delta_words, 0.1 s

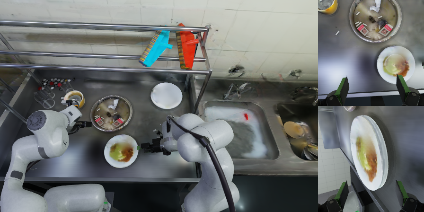R -92 1163 442, -88 48 2, 48 87 8, 88. L -394 840 452, 4 90 44, 100 -4 0, 87. Camera 1212, 2 82 57, 100 -3 0

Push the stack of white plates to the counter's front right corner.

R left 5 down 5 away 5 tipaway 1 cw 1 L open 1
